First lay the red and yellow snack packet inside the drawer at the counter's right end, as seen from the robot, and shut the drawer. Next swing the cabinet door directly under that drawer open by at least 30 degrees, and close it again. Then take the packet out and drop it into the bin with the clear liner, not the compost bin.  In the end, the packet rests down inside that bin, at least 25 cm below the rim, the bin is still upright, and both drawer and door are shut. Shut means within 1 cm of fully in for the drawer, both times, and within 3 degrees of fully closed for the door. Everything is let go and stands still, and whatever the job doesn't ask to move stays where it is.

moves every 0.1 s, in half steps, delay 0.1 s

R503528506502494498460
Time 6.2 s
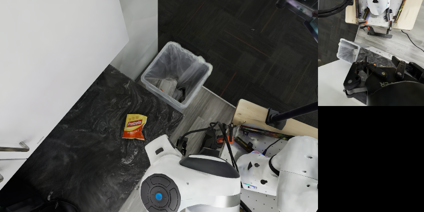C575 R517668250521596516476521405088e618571226

R505556514505488493460
R508582519507484491460
R510596525509480489462
R510600525511478489471
R510598527511476489481
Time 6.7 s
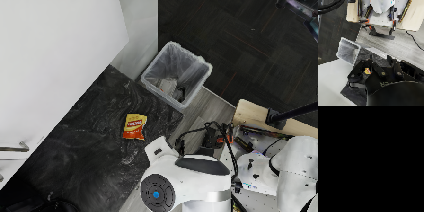C575 R518681252524595520484525404048e612570227

R510596527511476489489
R510594527509476489500
R508594527509476489500
R509594529509478491500
R509594529511478491500
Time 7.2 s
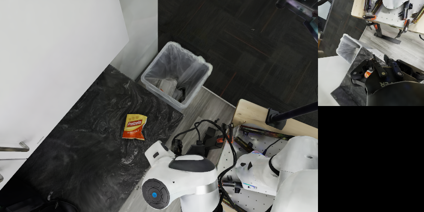C575 R520698256527592529500531405038e601570231

R508594527511480491500
R508594525511482491500
R508596523509482491500
R506598524509482491500
R506598524509482491500
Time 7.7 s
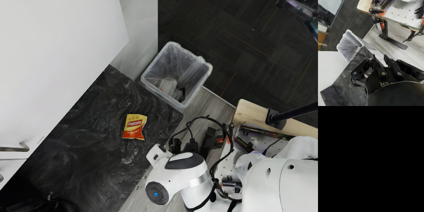C575 R522715261529587539515536408038e587572236

R506600522509484491500
R504598522509484491500
R498600520509484493500
R494600519509482493500
R489602515509482493500
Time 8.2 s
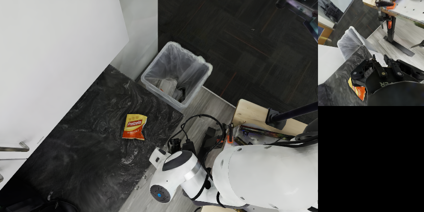C575 R525732265529583549529541414038e570579243

R487604507510480495500
R480604498512478497500
R477604492512478499500
R472602482514476501500
R468598479516476503500
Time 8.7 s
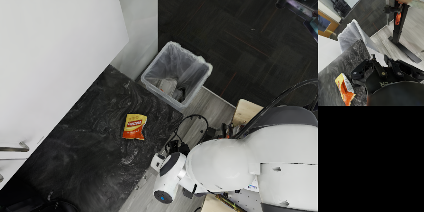C575 R523750264523579557543544421038e553591246

R461592473518474504500
R457586470519474506500
R451578464519474508500
R448572460519474510500
R446566455519474510500
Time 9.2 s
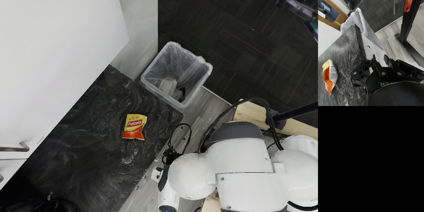C575 R517764257512574566554551433038e541604241

R443562451517474513500
R446556453517476513500
R450548458515478513500
R457540468513482513500
R468526483509488509500
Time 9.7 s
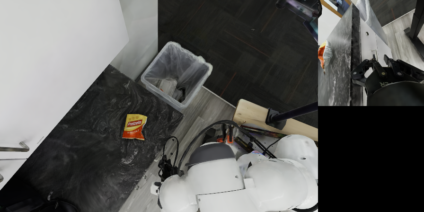C575 R508775246495568573560560448038e533617231

R473520488509492509500
R475514492507492507500
R477512492507492507500
R481512492507492507500
R483512493507494507500
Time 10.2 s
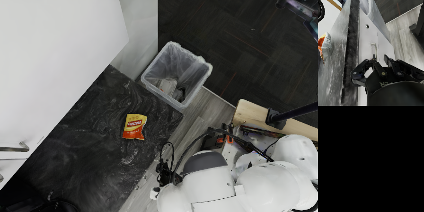C575 R505778243490566574561563452038e531621227

R485510493507494507500
R485510493507494507500
R485510493507494505500
R488506497505494506500
R490504501505496506500
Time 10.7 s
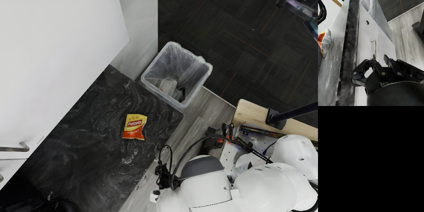C575 R503780240486565575562565455038e530624224

R493502507505498506500
R495500508504498504500
R495498508
R497498506
R496498504
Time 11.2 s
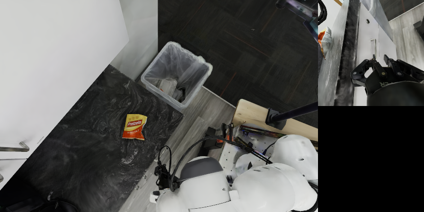C575 R502780240485564576562566457038e530625223

hold
hold
hold
hold
hold
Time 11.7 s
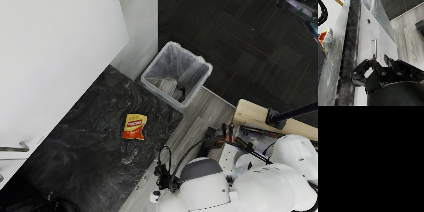C575 R502780241484563576561567458038e530626223

hold
R497508512
R496514522
R495520529
R498518520
R497520516
R497518510
R497518512494502499500
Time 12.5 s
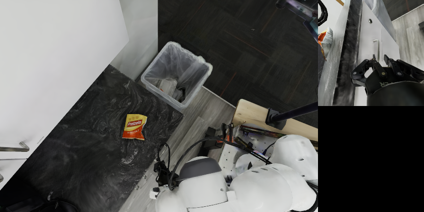C575 R500782245483561578561568460038e529628224

R497520512494502499500
R499520514494502499500
R499522514494502499500
R501518508494502499500
R502514502494502499500
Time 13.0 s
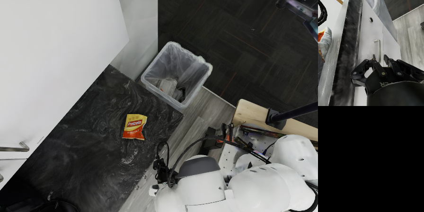C575 R499784248483560578561569460038e529629224

R504512498494502499500
R504510496492502499500
R504508496494502499500
R504508498494502497500
R502506500494502499500
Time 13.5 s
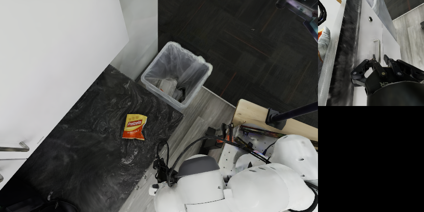C575 R500785248483561577561568459038e529630225

R502504500
hold
hold
R500498498
R500496496
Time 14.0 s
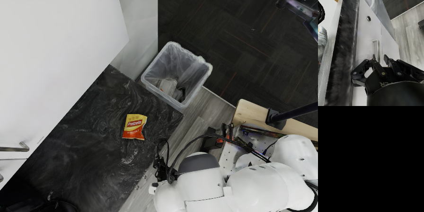C575 R500786249484563576560567457038e528630226

R500496496
R500496498
R500496498
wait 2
R500496500502500498462
R502494502502500498462
R502494500502500498465
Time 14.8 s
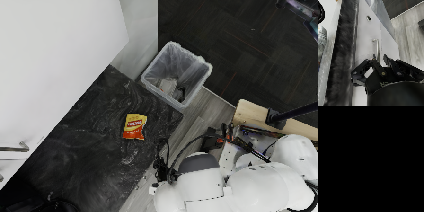C575 R500786248484563576560567457030e528630226

R502492500502500498474
R523494488499500494484
R546498472499502490490
R565498458499502486490
R580498449498504482490
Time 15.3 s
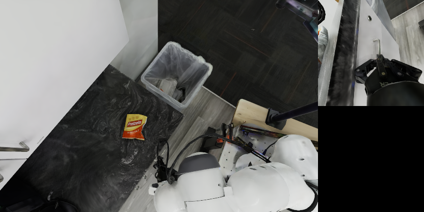C575 R501785247484563576561567457010e529629226

R585498444498506482490
R582498449498506482490
R570498456499504484490
R553498467499504486490
R544498474499502488490
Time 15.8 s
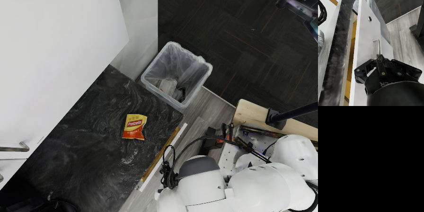C575 R510785240489565575564563455010e529628224

R538498479499502488490
R538498479499502488490
R538498479499504488490
R540498478499504488490
R540498476499504488490
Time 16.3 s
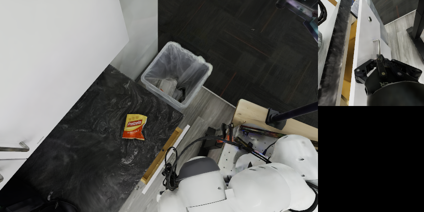C575 R514785238492566575565561454010e529628224

R540498478499504488490
R536498481501502490490
R531498485501502492490
R527498488501502492490
R523498490501502492490
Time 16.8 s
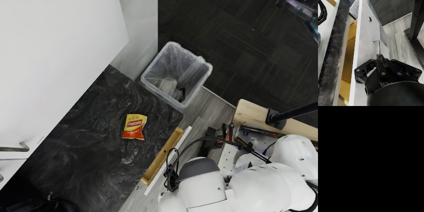C575 R516785236493566575566559454010e529628223

R523498490501502492490
R523498490501502492490
R521498492501502494490
R516498495
R508498499
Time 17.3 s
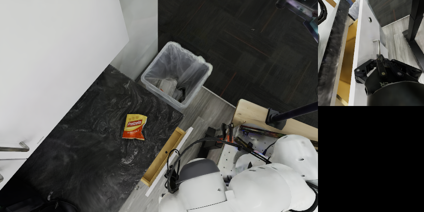C575 R518785235495566575567558453010e530628222

R502498504
R499498506
R497498508
R497498508
R497498508
R497498508
R497498508
R497498508
R497498508
R503482484495500492514
R507464461489500485512
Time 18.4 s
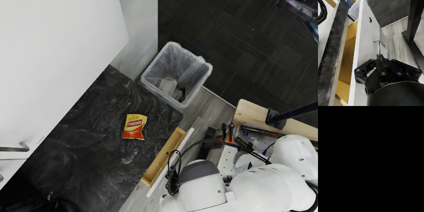C575 R519785234496566575568557453010e530625223

R506430459477504490512
R496404458464508499500
R488386479453512512500
R486376497449514519500
R485376511448518523500
